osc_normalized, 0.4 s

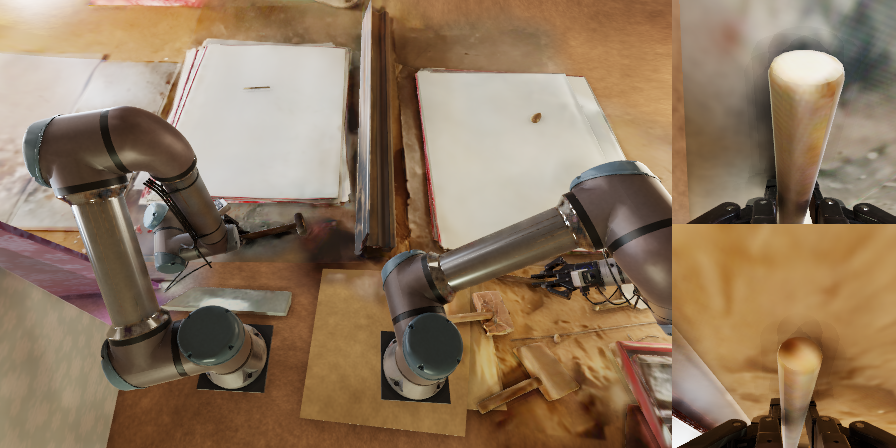R 297 -644 4, 10 74 -67, -99 13 0, 22. L 402 292 15, 23 -63 -74, 94 34 0, 27. Camera -179 -40 1082, 52 3 -85, 5 -100 0

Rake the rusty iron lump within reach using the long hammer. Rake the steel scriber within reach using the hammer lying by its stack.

[0.000, 0.031, 0.253, -0.006, -0.001, 0.000, 1.00, 0.016, -0.046, 0.297, 0.110, 0.042, 0.001, 1.00]
